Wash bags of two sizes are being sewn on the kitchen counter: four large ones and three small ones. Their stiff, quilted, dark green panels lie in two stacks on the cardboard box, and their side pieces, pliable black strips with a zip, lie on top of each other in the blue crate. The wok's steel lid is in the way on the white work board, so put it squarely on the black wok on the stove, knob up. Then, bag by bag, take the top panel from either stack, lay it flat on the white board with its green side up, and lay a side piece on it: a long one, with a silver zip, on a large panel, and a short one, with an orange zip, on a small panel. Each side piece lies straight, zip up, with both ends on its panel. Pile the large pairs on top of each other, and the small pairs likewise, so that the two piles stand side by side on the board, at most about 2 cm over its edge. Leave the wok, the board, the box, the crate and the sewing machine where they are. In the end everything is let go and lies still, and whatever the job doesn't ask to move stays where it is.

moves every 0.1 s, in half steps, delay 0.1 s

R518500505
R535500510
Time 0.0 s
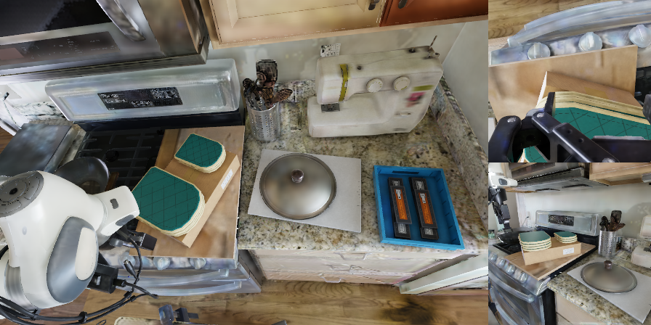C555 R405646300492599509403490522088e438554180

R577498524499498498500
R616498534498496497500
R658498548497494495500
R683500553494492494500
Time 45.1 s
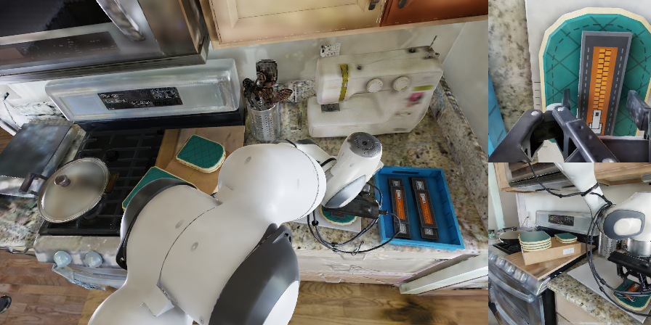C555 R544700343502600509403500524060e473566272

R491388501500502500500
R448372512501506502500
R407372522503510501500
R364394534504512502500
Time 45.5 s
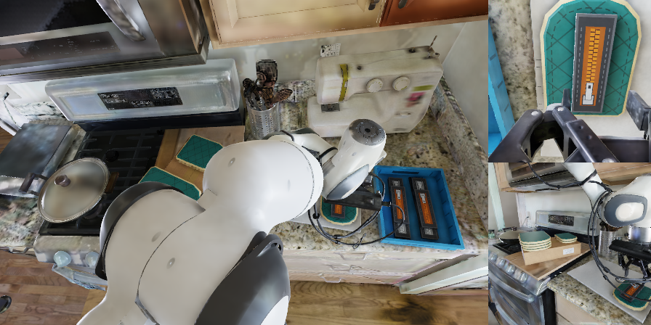C555 R542688347502599512403499524060e469561268

R338416537504514502500
R329432535504516502500
R333438533504516502500
R339440536506518501500
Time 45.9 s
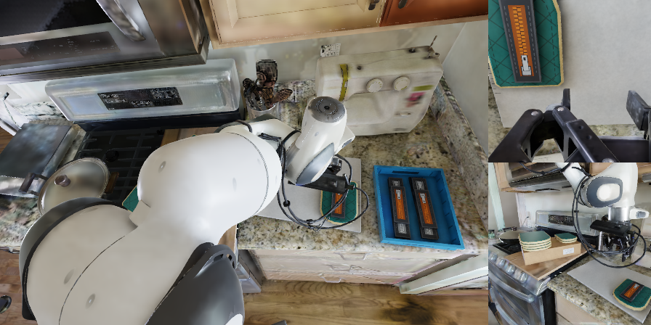C555 R520676356501599516404496528060e459554262

R343440538510518501500
R345440541510518501500
R346442543512518500500
R348448544511518498495
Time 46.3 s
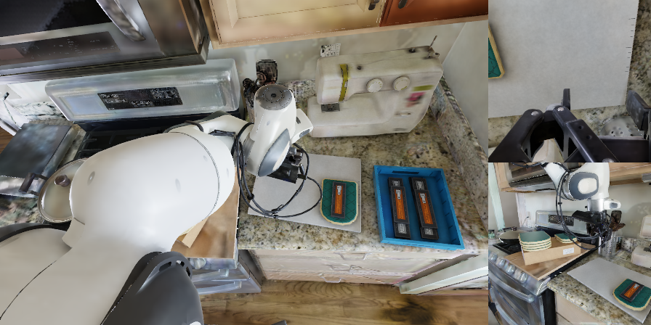C555 R495668365500598520406493534060e451549257

R346452546511520498495
R345460548512520500491
R346466550513522501494
R347476552513522501487
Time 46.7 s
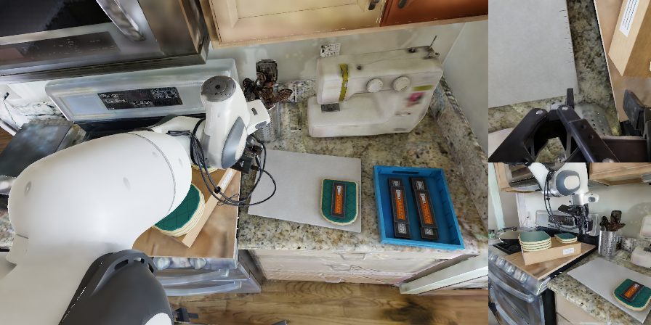C555 R470661374501597526409490541052e445548254

R349484553514522500491
R347488559514522500485
R346494564514524500491
R348502571513522501489
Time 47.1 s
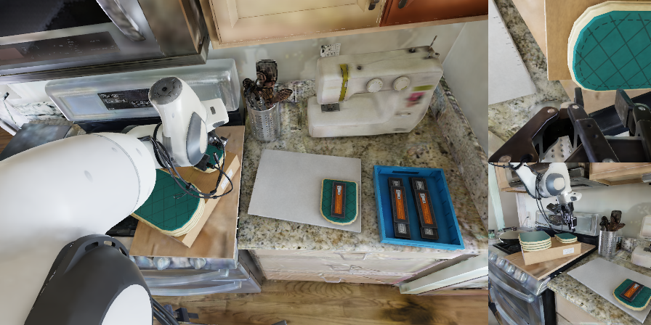C555 R445659381502594533413486547035e440548254

R348508578513520501500
R364514577510518501500
R377516575509516499500
R409514566506514498500
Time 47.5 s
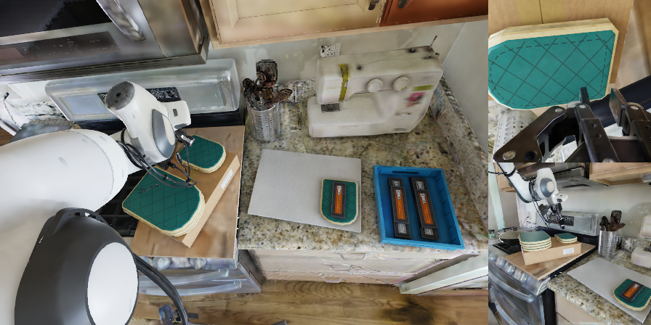C555 R420659389503593538417482553027e434551260

R436510556506512498500
R472506542503508498500
R495502529502508496500
R509498521502506496500
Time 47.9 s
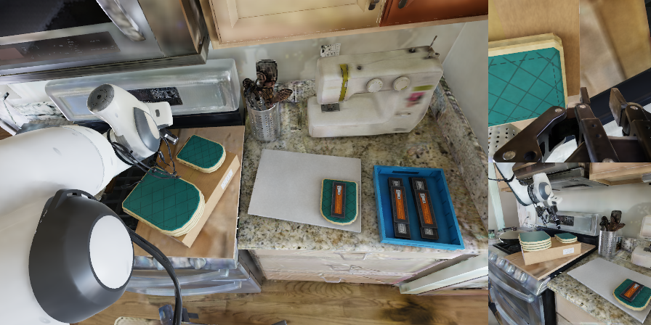C555 R409662394503592540419479554027e430554265

R511496517501506494500
R509496513501506494500
R509496513501506494500
R507498510
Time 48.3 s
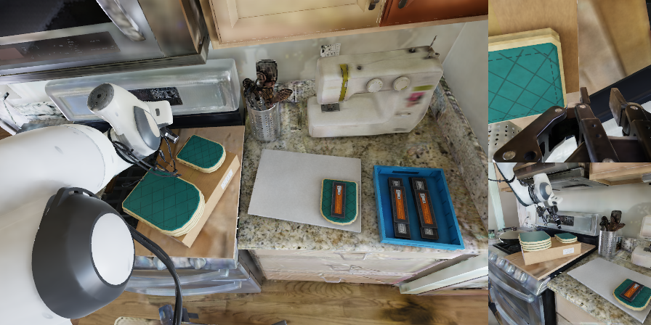C555 R409661396504591540419480555027e430555266

R503500505
hold
hold
hold
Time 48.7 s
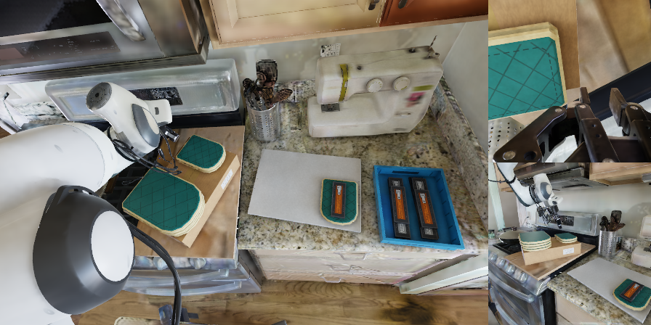C555 R410661397507591540420481557027e430555267

hold
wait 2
R497512499498498504500
R496524501494498506500
R494540502493496507500
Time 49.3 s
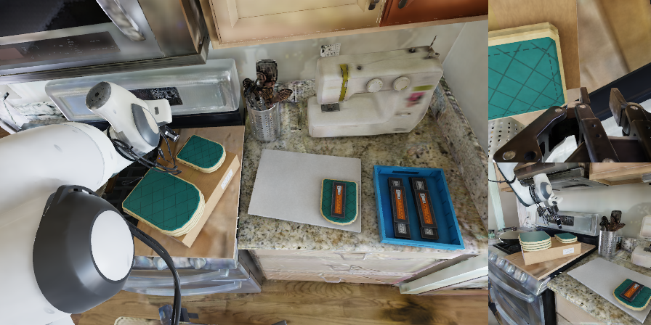C555 R410662397507591540420481557027e429556267

R493550504492496510500
R492548505494496509500
R491540508495496508500
R503524501498496508500
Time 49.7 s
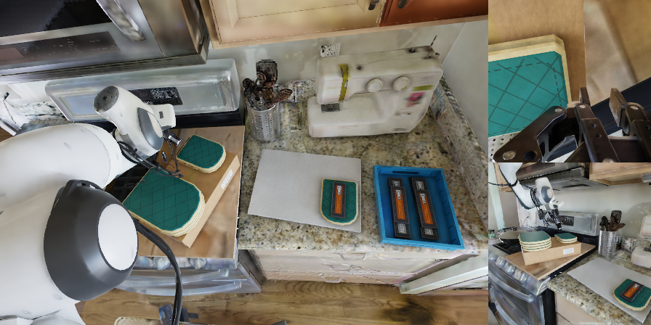C555 R410668396507593536420483558027e429557270

R514512493500494507500
R530502483503494508500
R537498473503494508500
R543498460501496509500
